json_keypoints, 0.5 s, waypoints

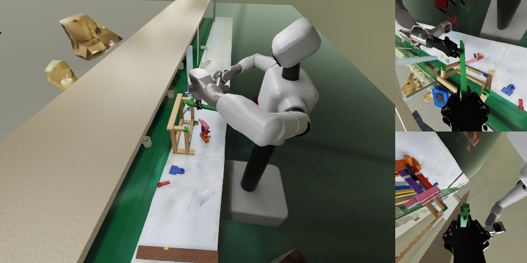R 332 -42 264, 8 98 -21, -73 20 66, 22. L 413 38 329, 7 -54 -84, -27 80 -53, 20. Camera 303 798 906, 10 -70 -71, -99 -15 0
{"right": {"points": [322.7, -159.3, 288.7, 347.5, -46.4, 250.2, 316.9, -38.1, 277.7]}, "left": {"points": [404.1, 102.7, 429.9, 407.0, 54.1, 318.4, 418.0, 22.2, 339.8]}}

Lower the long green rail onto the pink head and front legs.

{"right": {"points": [322.3, -159.2, 288.6, 352.4, -47.7, 245.5, 311.5, -36.6, 282.2]}, "left": {"points": [402.6, 103.0, 428.9, 408.3, 46.4, 322.8, 413.8, 30.4, 333.5]}}
